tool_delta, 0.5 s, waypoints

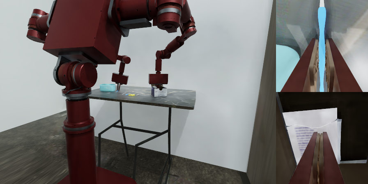R 153 203 1089, 0 100 -1, 100 0 8, 0. L -182 217 1307, -20 97 11, 97 21 -9, 5. Camera 232, 0 18 98, 100 0 0

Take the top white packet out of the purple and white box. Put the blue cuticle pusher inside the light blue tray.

R504509495500500500515 L500498485500500499495
